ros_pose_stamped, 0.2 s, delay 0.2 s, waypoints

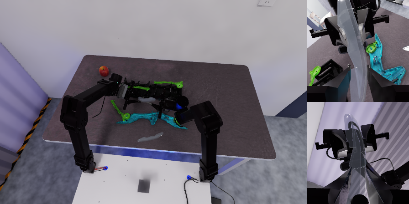R 333 14 204, 6 99 15, -91 12 -41, 20. L 355 59 180, -7 -94 -35, -80 26 -54, 25. Camera -180 -47 941, 57 4 -82, 7 -100 0
right_pose: {position: {x: 0.3334, y: 0.0137, z: 0.2039}, orientation: {x: -0.537, y: 0.371, z: 0.392, w: 0.649}}
right_gripper: {position: 0.0202}
left_pose: {position: {x: 0.3554, y: 0.0588, z: 0.1800}, orientation: {x: 0.349, y: -0.742, z: 0.497, w: 0.284}}
left_gripper: {position: 0.0251}

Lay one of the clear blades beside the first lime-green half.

right_pose: {position: {x: 0.3345, y: 0.0129, z: 0.2049}, orientation: {x: -0.535, y: 0.373, z: 0.391, w: 0.650}}
right_gripper: {position: 0.0353}
left_pose: {position: {x: 0.3554, y: 0.0588, z: 0.1800}, orientation: {x: 0.350, y: -0.746, z: 0.493, w: 0.278}}
left_gripper: {position: 0.0121}
